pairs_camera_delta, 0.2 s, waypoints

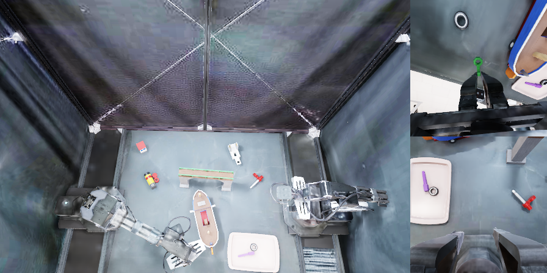R 317 260 1020, -35 41 84, 3 -90 44, 38. L -71 505 1078, -2 45 89, 88 -42 23, 7. Camera 1251, 1 -44 -90

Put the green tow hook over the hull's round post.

R: position x=+0 y=+0 z=+0 rotation rx=+0.0 ry=+0.1 rz=+0.0 grip=-1 | L: position x=+41 y=-26 z=-31 rotation rx=-1.2 ry=+5.7 rz=+1.1 grip=-7
